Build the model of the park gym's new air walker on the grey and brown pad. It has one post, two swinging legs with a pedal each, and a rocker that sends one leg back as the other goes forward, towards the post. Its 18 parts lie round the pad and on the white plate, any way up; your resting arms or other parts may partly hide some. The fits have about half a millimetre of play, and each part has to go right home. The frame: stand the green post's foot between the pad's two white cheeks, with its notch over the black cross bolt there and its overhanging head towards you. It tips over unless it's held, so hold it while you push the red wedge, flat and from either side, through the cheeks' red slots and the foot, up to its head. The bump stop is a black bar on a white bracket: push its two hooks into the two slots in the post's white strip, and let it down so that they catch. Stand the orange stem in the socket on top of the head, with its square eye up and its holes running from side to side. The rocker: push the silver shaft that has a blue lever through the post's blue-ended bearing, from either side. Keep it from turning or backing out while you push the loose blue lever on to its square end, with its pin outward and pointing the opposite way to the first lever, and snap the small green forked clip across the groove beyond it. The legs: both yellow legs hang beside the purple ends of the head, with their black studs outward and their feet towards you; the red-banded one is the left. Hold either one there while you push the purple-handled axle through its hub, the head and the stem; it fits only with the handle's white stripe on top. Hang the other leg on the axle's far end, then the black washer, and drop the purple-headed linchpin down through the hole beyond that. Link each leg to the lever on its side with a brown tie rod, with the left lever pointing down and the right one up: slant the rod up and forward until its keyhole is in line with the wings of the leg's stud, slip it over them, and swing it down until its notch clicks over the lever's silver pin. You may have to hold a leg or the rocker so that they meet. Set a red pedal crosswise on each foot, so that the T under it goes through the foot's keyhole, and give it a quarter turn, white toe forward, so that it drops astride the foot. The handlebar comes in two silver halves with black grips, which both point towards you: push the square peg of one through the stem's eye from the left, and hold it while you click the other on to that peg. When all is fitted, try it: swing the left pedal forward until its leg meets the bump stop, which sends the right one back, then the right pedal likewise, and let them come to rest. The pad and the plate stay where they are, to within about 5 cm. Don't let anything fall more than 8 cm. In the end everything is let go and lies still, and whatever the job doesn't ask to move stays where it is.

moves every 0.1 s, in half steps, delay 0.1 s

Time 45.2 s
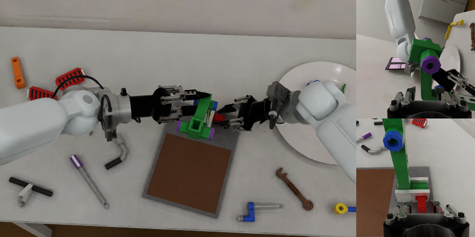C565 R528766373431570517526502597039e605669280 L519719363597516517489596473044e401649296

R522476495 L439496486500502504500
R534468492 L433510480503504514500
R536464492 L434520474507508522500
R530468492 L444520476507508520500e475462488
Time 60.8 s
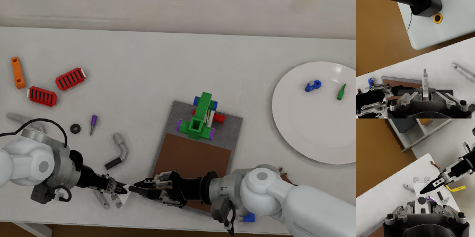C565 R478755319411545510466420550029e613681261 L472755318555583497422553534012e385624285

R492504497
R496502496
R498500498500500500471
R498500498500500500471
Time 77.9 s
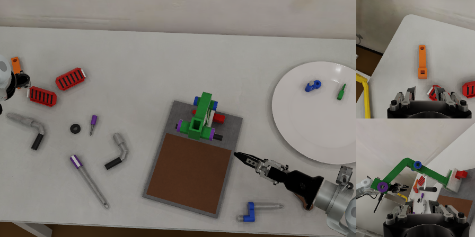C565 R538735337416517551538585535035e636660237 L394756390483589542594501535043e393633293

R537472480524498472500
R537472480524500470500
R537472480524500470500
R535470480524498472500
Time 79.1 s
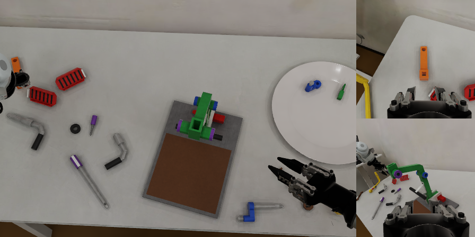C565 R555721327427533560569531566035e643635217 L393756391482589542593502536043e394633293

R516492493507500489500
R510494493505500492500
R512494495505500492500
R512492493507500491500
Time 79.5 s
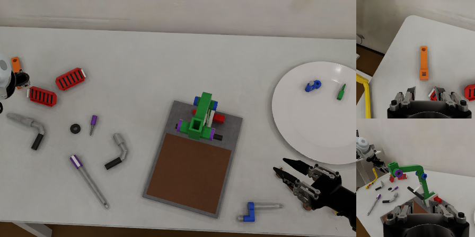C565 R557719325429535561570523568035e643632215 L393756391482589542593502536043e394633293

R512494495508500493500
R506498496
R502504498
hold
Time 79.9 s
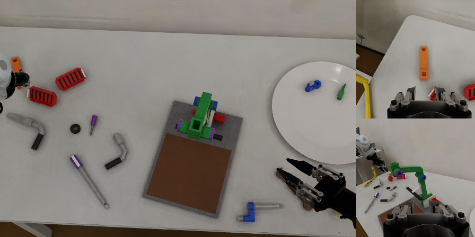C565 R558717325430535563570518569035e643630213 L393756391482589542593502536043e394633293

hold
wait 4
L495512510
L491524521498502500500
L484534531
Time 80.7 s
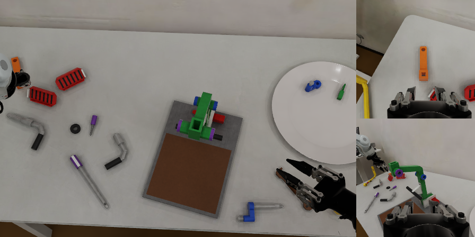C565 R558718325430535563571518569035e643630213 L393758392483589542593501536043e395635294

L478530536500502500500
L478526530
L477522522502500502496
L485520517
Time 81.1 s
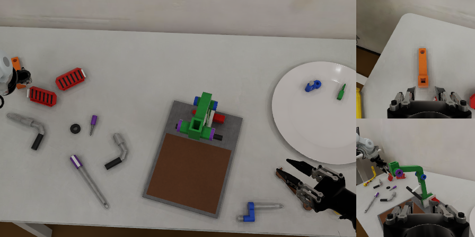C565 R558718325430535563571518569035e643630213 L391765397484590541594501534042e402642298

L489518511
L493512511
L494506506
L494506506
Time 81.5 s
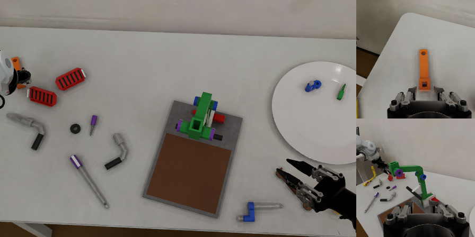C565 R559718325430535563571518569035e643630213 L390768399484589542594501534039e406647299

L495508508
L497512508
L495510508
L496506504
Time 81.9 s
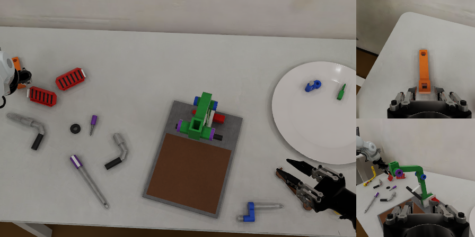C565 R559718325430535563571518569035e643630213 L389770400484589542594501534039e408650300

L496500502
hold
hold
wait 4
L500498500500500500461
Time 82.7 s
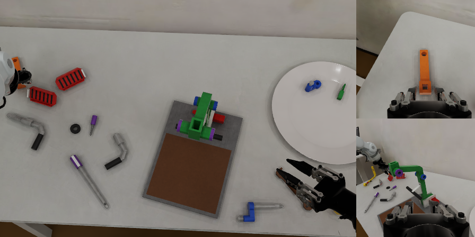C565 R559718325430535563571518569035e643630213 L389771401483589542594501534039e409651300

L500498500500500500461
L500500500500500500473
L498500500498500500477
L498500500498500500477
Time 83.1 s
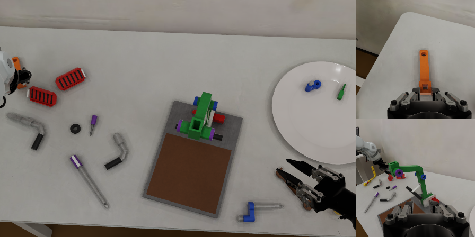C565 R559718325430535563571518569035e643630213 L389770401484589542594501534024e409651300

L500500502500500500477
L502490500
L502478498
L498458502
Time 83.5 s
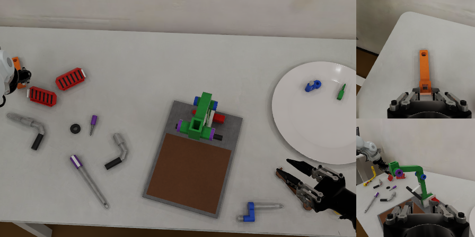C565 R559718325430535563571518569035e643630213 L389769401484590541594501534024e408650300

L498450502
L502456502
L502466500
L500482498
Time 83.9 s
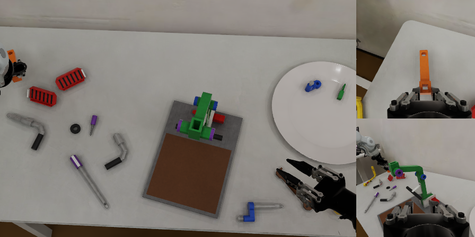C565 R559718325430535563571518569035e643630213 L389761401484589542594501534024e404643299

L498492498
L496500498
L496498498
L496498500
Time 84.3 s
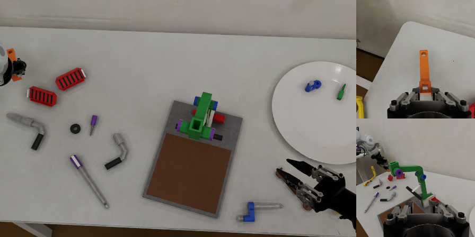C565 R559718325430535563571518569035e643630213 L389760401484590542594501534024e403641299

L496498500
L496498500
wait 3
L506494502504508502490
L512488503506514504490
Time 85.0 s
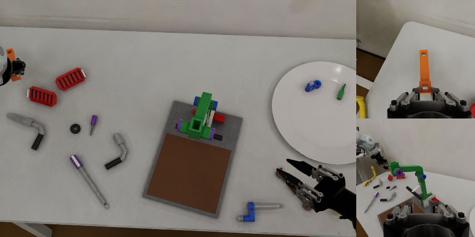C565 R559718325430535563571518569035e643630213 L389759401484589542594502533024e403641299

L526482498509522507490
L534478500513530509490
L542476495513534509490
L540478491513534509490
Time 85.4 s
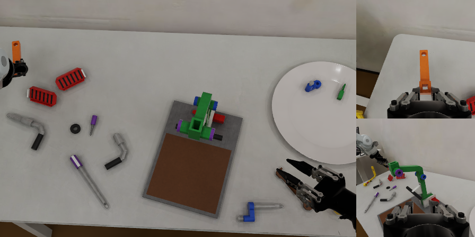C565 R559718325430535563571518569035e643630213 L392754402486584552598506517024e399635297

L544476491515534509490
L543476489517534511490
L543474487517534511490
L543474485515534509490
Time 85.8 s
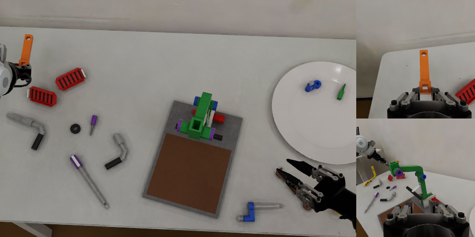C565 R559718325430535563571518569035e643630213 L399748402493576564599515494024e394628293

L541474485515532509490
L539474487517532511490
L541474485519532511490
L539474483519532511490
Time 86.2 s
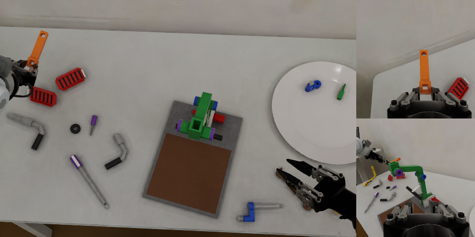C565 R559718325430535563571518569035e643630213 L407742401503567574593525473024e391624290

L539474483517530513490
L539474485519530513490
L543472483521530511490
L537476480519530511490
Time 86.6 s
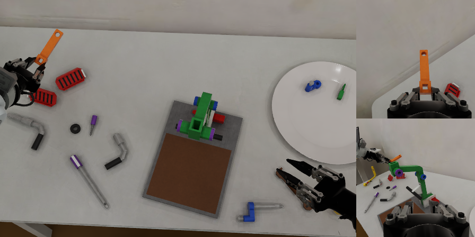C565 R559718325430535563571518569035e643630213 L415736399515556581582539458024e389621288

L539474481519530513490
L537470484521528513490
L539472481521528513490
L539474481521528513490
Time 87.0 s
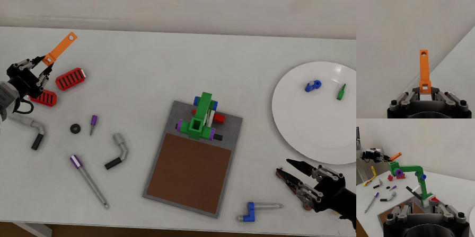C565 R559718325430535563571518569035e643630213 L422730396528546584566554449024e388619287

L539474481521528513490
L541474481521530513490
L541474479523528513490
L539474481523526513490e491506493
